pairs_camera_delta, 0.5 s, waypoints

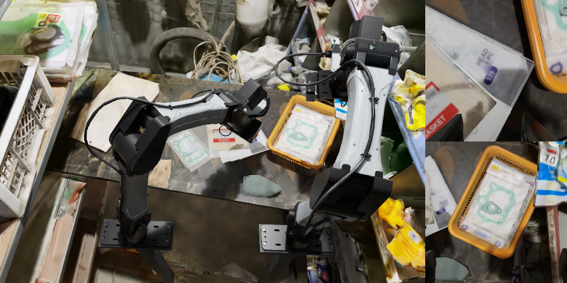R 296 -120 764, 5 11 99, 100 2 -5, 98. L 115 -33 954, 33 22 92, 76 51 -40, 46. Camera 883, -1 -56 -83

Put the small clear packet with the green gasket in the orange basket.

R: position x=+0 y=+0 z=+0 | L: position x=-145 y=+13 z=+18 rotation rx=-1.0 ry=-18.9 rz=-24.5 grip=-6
